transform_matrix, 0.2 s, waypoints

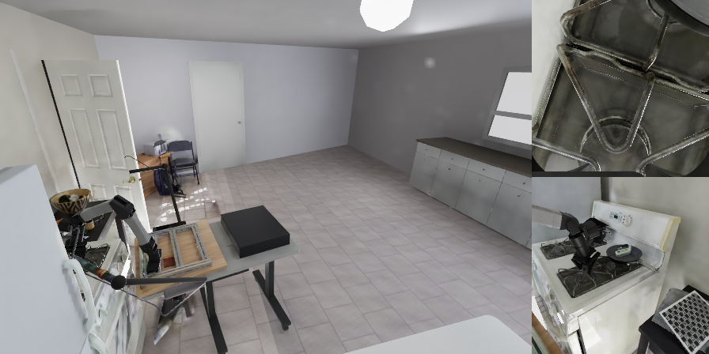R 385 -33 37, 31 12 -94, 33 -95 -2, 54. Camera -344 1457 1047, -23 -90 -38, -97 25 0
matrix: 0.895 0.325 0.305 0.385 0.301 -0.945 0.124 -0.033 0.329 -0.019 -0.944 0.037; gripper: 0.054

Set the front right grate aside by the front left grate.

matrix: 0.875 0.323 0.361 0.384 0.303 -0.946 0.113 -0.019 0.378 0.010 -0.926 0.079; gripper: 0.013
